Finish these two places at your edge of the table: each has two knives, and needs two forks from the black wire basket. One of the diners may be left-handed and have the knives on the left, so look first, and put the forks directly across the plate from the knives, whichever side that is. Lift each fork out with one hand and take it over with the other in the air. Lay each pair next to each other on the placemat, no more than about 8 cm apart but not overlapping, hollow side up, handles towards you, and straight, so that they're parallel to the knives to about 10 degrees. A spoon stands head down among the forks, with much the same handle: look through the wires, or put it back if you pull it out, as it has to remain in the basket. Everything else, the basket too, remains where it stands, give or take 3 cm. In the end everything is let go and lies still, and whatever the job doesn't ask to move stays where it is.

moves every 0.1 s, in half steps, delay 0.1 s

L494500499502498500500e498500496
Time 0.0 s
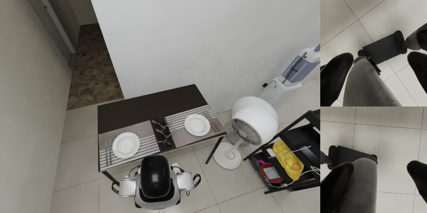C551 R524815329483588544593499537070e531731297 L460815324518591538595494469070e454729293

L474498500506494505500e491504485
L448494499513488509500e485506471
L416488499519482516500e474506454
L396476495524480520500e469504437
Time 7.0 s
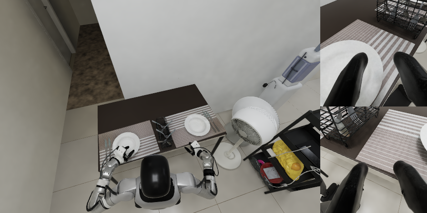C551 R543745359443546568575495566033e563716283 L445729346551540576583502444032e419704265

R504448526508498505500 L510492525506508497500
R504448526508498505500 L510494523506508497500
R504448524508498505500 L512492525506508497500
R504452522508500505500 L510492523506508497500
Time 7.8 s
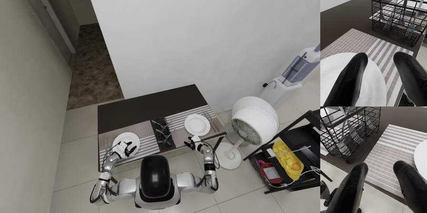C551 R541734365437542565571499570033e565713290 L449728354560534572577499436032e419708274

R506454523506500505500 L510494523506506499500
R506456521506500505500 L510494521506506499500
R504458518506500505500 L508492519506506499500
R505462516508500503500 L509492517506506499500
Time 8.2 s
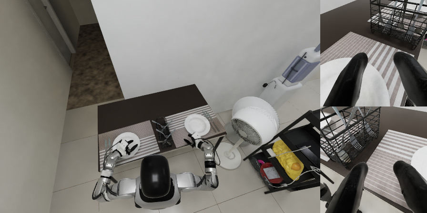C551 R541730367435540564570500571033e565712293 L451729356563531571575499434032e419710278

R505468512508500503500 L507492513504504500500
R507472511506500501500 L509492515506504499500
R505472510506500501500 L509490517506506499500
R505472510506502501500 L508490519506506499500
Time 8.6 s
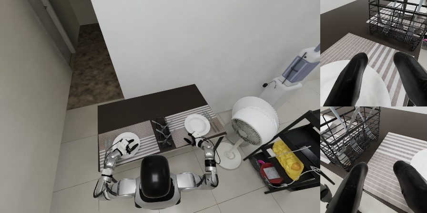C551 R541728369434539564570501572033e565712294 L452729358565530570573498432032e420711280

R505474508506502501500 L507490517506506501500
R505476508508502501500 L509492515506504499500
R505474508508500501500 L507490513506504499500
R505474508508500501500 L507490513506504499500
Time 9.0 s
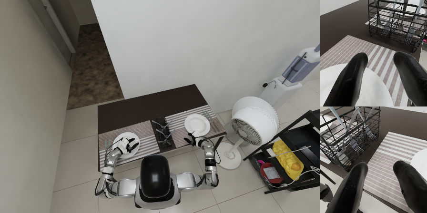C551 R541728369434540564570502572033e566711295 L453730360567529568572498430032e421712283

R505476508508502501500 L507488515506504501500
R505480507506502501500 L509488515506504501500
R504484504 L509488513506504501500
R502492502 L509490513506504499500
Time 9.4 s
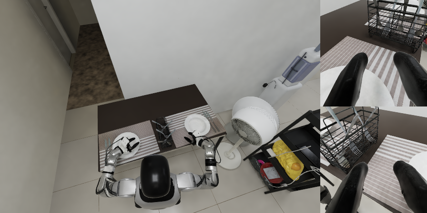C551 R541726370434538565570500571033e566711295 L453730361568528568571498429032e421712284

R500496500 L509488513506504499500
L509488513506504499500
L509488513506504501500
L509488513506504501500
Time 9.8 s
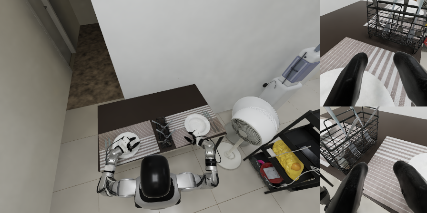C551 R541725370434537565570500572033e566711295 L454730362569527567570498428032e422713286

L507488515506504499500
L509488515506506499500
L507488513506504499500
L507488509506504501500
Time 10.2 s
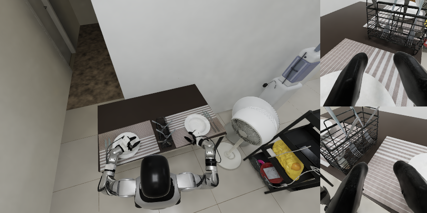C551 R541725370434537565570500572033e566711295 L454731364570527566569498427032e422713287

L507486509506504501500
L507486509506502501500
L507486509506502501500
L505486507506502501500
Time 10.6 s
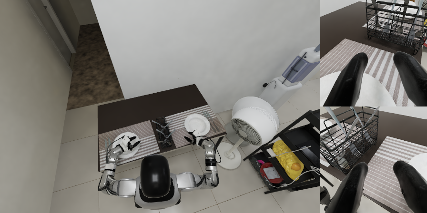C551 R541725370434537565570500572033e566711295 L455731364571526565568498427032e423713288

L505488507
L504492504
L502494502
hold
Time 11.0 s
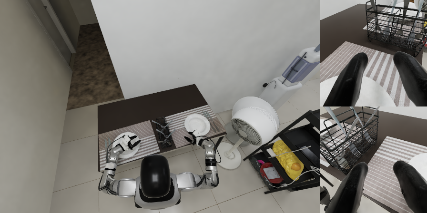C551 R541725370434537565570500572033e566711295 L455729365571525565568500426032e423714289

hold
R494496499496500504500
R488492501491498507500
R476480502480496516493
R466472501474494522493
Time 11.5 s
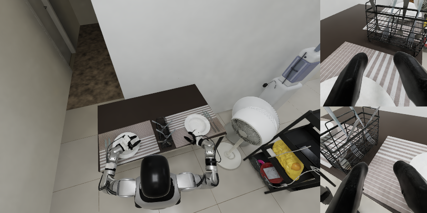C551 R540724370433538564570504571031e566710296 L455729365571525565568500426032e423714289

R458472500466492525493
R456476498463490527500
R464486499468492523500
R476496498472496518500
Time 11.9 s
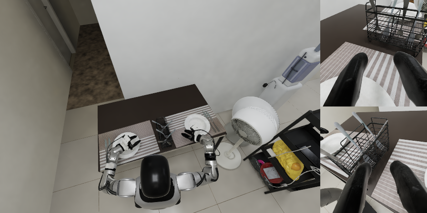C551 R535718371426538556566522572024e566707302 L455729365571525565568500426032e423714289

R482498498479498514500
R484496501483498513500
R486496503487498511500
R486498503487498509500
